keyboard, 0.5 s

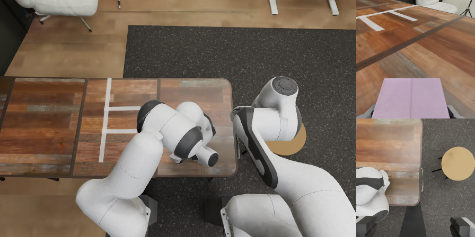R 303 870 323, 1 100 0, 100 -1 1, 78. L 27 1292 348, -52 72 46, 69 3 73, 49. Camera 1314, 1 93 36, 100 -1 0

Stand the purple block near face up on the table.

L> d20 r22 s23 q8 x42
